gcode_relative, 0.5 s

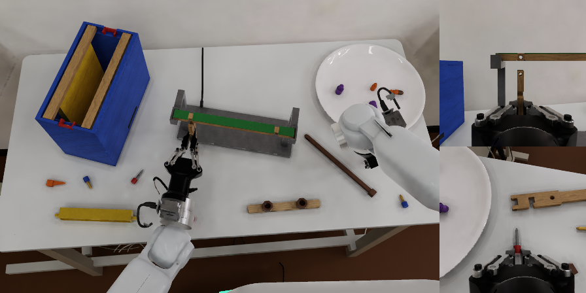R 530 -390 14, 11 -37 -92, -96 -27 0, 12. L 570 84 135, 98 -21 0, -21 -98 0, 10. Camera 108 26 1081, 40 -1 -91, -2 -100 0

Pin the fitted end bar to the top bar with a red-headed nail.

T1 G91 G1 X-12.2 Y37.7 Z46.3 A1.3 B-3.2 C3.8 S0.0
T2 G91 G1 X0.0 Y0.0 Z0.0 A0.0 B0.0 C0.0 S0.0
